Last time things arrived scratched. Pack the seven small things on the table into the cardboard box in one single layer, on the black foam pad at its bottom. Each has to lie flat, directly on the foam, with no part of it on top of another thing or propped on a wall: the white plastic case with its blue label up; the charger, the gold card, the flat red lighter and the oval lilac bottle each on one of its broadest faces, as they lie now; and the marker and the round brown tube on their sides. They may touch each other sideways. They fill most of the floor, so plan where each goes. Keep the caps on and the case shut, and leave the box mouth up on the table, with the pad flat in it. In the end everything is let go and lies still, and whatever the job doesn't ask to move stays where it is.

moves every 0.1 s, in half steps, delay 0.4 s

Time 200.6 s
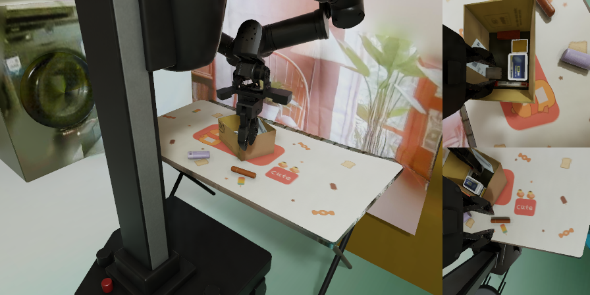C530 R526639491500600500448500414041e582525472 L532659560505600503456500590042e465546571

L498468494500502502500
L497438490500504502500
L505438492
L480452494500508498500
L453458490500512500500
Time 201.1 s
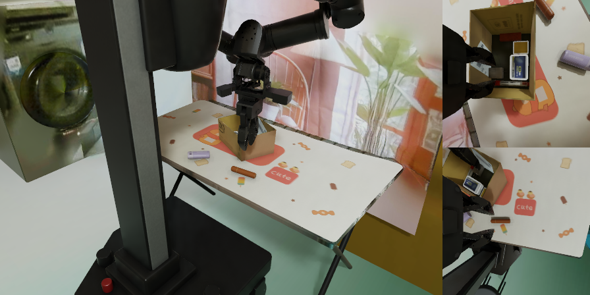C530 R526639491500600500448500414041e582525472 L532656560505600503456500590042e464545573

L441456489498512502500
Re499494512 L463470491498508502500
Re499492512 L458482493500508500507
L443484490500512500507
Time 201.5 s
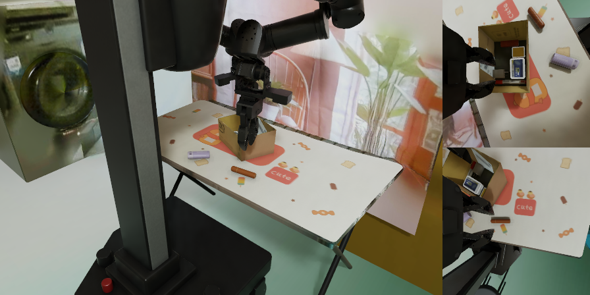C530 R526639491500600500448500414041e582525473 L527644558505600503461499592042e458543579

L429486487500514502505
L451492490500510502500
L449496490500508502500
L437494489500508502500
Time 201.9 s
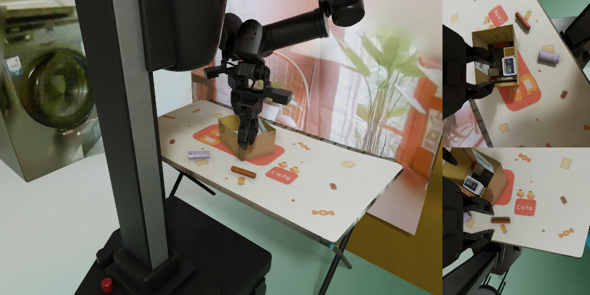C530 R526639491500600500449500414041e582524473 L517639556504600502468500595046e449542584

L425496486500508502500
L449498490500506502500
L449500490498506502505
L437498489500508500505
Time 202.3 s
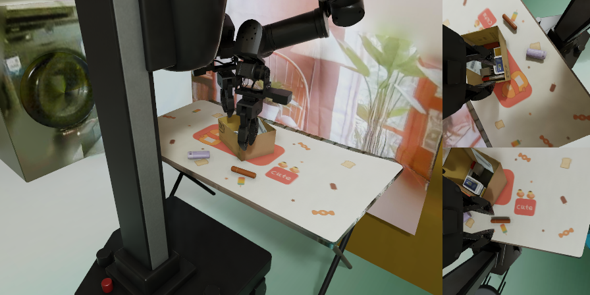C530 R526639491500600500448500414041e582524474 L506637554503600501474499597047e440541587

L423500486500510502500
L447500486498506502500
R494528506 L449500490498506502500e458502497
R489558509 L437500489500508502500e448500494
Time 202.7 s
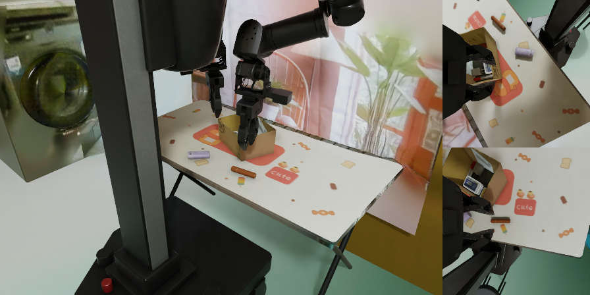C530 R526639491500600500448500414041e582524474 L494637552503600502479499598050e430540588

R486566505 L433500485500508502500
R490550499 L451498488
R492538497 L457502491498506502506
R494532498 L463504491498506502506
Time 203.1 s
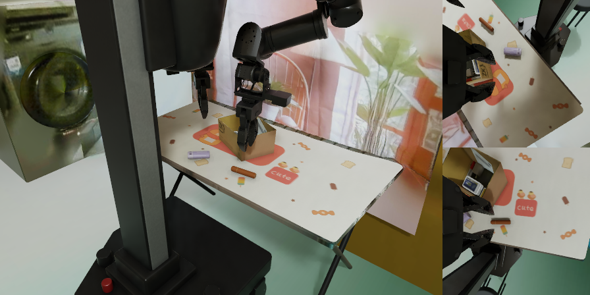C530 R525644493500600501448501414041e580527475 L482637550501600501484499599051e421539589

R494528496 L466504493500506502505
R496522498 L472504494
R496518496 L478504494500504500500
R496516498 L480502494
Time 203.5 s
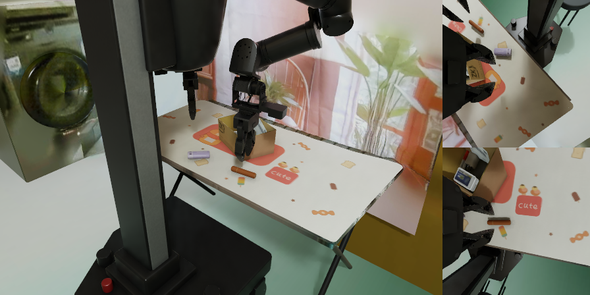C530 R524653494500600500448500414041e577532477 L473638548501600500488500599055e414538588

R496514498 L482502495498504500500
R496514498 L484502495
R496514498 L484502497500504502500
R496512496 L484502497
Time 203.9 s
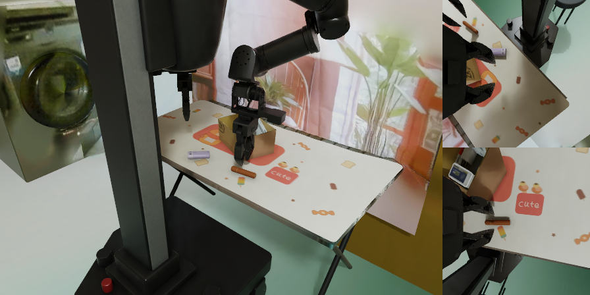C530 R523657494500600500448500414041e575534478 L469638547501600501490499600057e411537588

R498506496 L492500497
R498502496 L496500498
hold
hold
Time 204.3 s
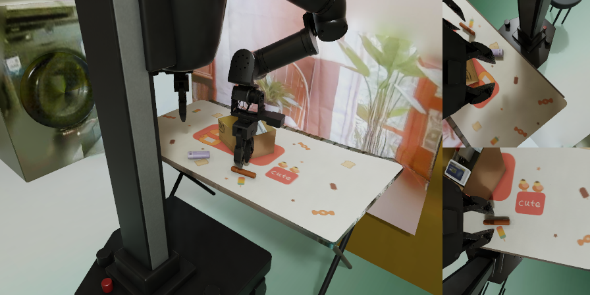C530 R523659494500600500448500414041e574535478 L466639547500600500493500600057e409537588

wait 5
R500522500
R500544500
R502538496
R502524496
R500512500500500498470
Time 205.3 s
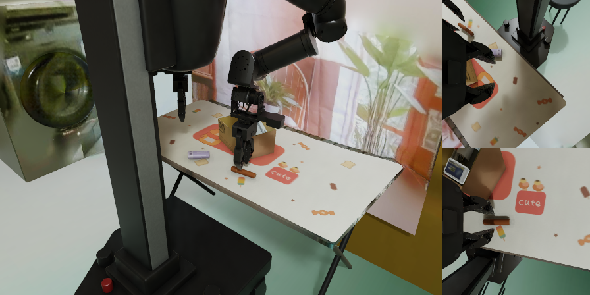C530 R523660494499600500448500414041e574536478 L465639547500600500493500600057e409537588

R500504500500500498470
R500500502500500500478
R500500504500500500491
R502500504500500500491
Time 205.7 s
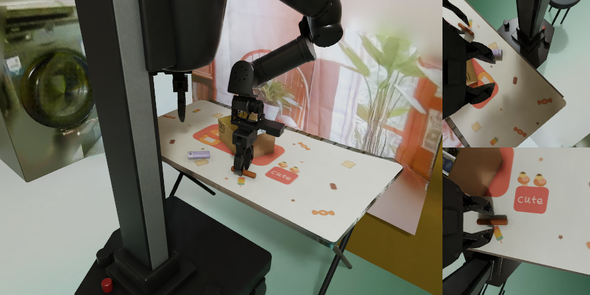C530 R523667493500600500448500414034e572539479 L465639547500600500493500600057e409537588

R502498504500500500491
R502474504500502498490
R502448504
R501418512507512492490
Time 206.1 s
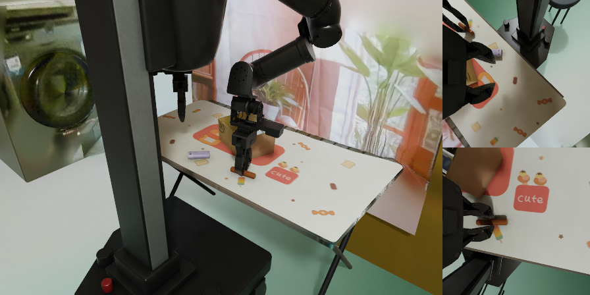C530 R523667493500600500448500414020e572539478 L465639547500600500493500600057e409537588

R507398517511520485490
R503398534513524485490
R506406547515526483490
R517428567515528481490
R522446578515528483490e493484538
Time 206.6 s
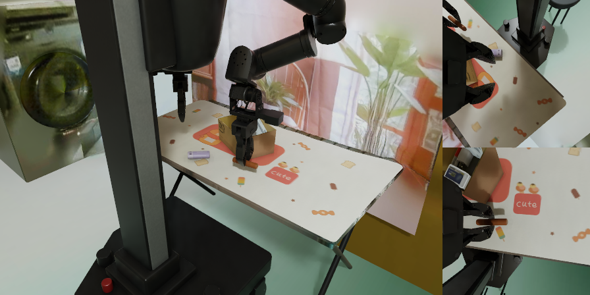C530 R525651494508600503442507419020e574537477 L465639547500600500493500600057e409537588

R526468582515522485490e493484540
R530484575513514487490
R525492568511516489490
R515494541506510494490
